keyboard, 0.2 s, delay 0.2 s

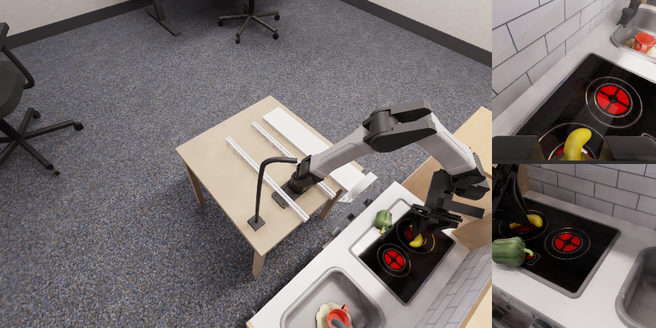R 517 730 237, -26 56 -78, -96 -3 29, 17. Camera 743, 0 83 56, 100 0 0

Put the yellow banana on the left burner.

> x17
